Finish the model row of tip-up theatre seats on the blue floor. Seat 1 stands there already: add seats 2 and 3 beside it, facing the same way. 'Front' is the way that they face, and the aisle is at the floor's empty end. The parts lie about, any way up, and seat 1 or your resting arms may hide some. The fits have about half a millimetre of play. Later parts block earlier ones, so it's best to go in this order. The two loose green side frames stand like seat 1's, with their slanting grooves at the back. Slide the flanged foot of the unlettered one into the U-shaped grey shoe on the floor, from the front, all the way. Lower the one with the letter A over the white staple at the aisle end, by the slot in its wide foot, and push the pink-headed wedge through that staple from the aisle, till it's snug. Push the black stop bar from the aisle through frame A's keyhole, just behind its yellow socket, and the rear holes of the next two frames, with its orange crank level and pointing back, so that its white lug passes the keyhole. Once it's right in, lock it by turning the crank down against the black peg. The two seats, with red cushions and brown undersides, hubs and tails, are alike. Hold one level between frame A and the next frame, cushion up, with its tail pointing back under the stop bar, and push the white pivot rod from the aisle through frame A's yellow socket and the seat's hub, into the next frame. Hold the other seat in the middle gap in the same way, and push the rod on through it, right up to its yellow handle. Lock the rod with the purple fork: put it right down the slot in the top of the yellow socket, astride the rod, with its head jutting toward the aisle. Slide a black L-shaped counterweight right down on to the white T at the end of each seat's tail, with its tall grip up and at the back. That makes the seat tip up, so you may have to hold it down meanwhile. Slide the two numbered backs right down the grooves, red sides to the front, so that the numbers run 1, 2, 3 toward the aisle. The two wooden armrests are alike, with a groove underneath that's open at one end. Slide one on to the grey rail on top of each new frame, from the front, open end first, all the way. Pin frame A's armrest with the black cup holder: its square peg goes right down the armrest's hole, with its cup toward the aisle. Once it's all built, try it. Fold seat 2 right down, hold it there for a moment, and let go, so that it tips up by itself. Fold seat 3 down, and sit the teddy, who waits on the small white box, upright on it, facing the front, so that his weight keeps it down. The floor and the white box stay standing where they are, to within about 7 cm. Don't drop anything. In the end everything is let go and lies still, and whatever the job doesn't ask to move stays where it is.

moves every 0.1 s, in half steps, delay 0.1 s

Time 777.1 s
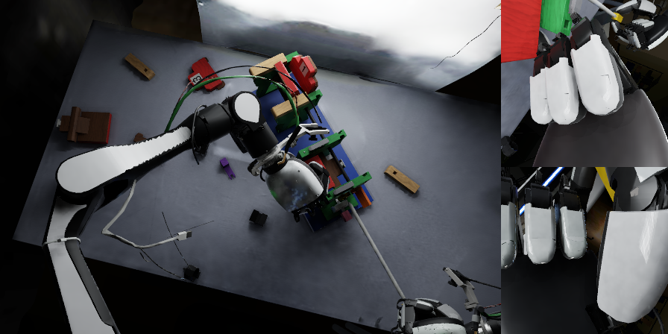C576 R581719232499600500591501542015 L530716298500600501546501411075

hold
hold
hold
L500496500499502502490
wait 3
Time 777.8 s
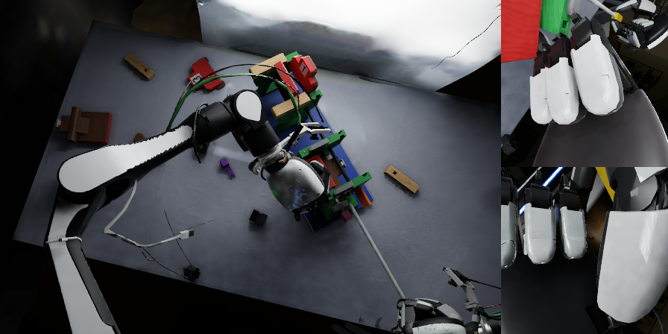C576 R581719232499600500591501542015 L530716298499600501546501411075

hold
R496504503503498499490
R493508505
R489510508503500499490
R492508507
